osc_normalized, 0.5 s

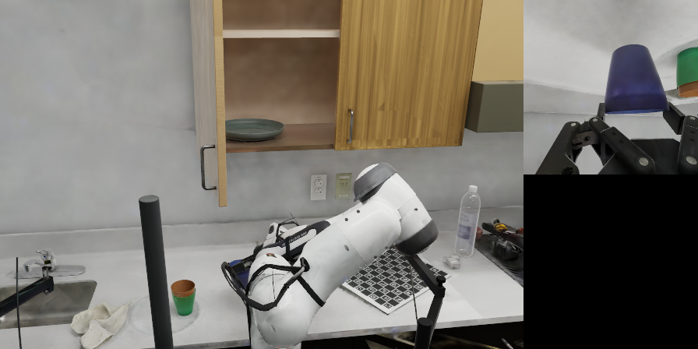R 509 -86 138, 72 41 -56, -49 87 2, 77. Camera -786 341 907, 88 -35 -32, -36 -93 0

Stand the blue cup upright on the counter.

[0.009, -0.252, -0.161, -0.002, -0.002, -0.114, 0.18]
